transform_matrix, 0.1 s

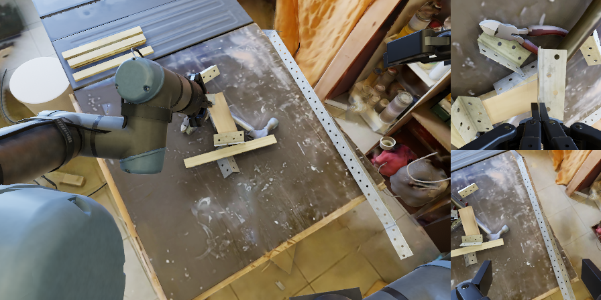R 369 -347 439, 49 -1 -87, -2 -100 -1, 87. L 546 -64 103, 37 -41 -83, 90 -7 43, 2. Camera 91 -13 779, 43 -11 -90, -13 -99 6
right matrix: 0.871 -0.022 0.491 0.369 -0.023 -1.000 -0.005 -0.347 0.491 -0.006 -0.871 0.439; gripper: 0.087
left matrix: 0.231 0.900 0.369 0.546 0.910 -0.066 -0.409 -0.064 -0.343 0.431 -0.835 0.103; gripper: 0.002

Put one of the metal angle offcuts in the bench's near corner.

right gripper: 0.088
left matrix: 0.233 0.898 0.372 0.546 0.910 -0.066 -0.409 -0.064 -0.343 0.434 -0.833 0.125; gripper: 0.000
